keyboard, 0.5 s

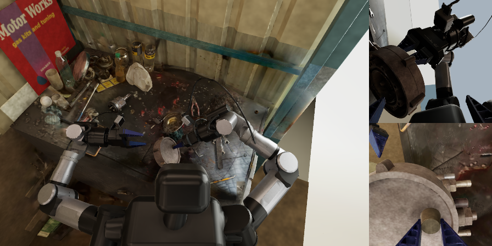R -22 950 500, -78 62 0, 49 61 62, 23. L -168 881 496, 100 0 1, 0 -99 -10, 97. Camera 1097, 2 83 55, 100 -2 0

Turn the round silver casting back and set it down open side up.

R> a13 r21 w15 i1 q1 j20 x23 L> x1
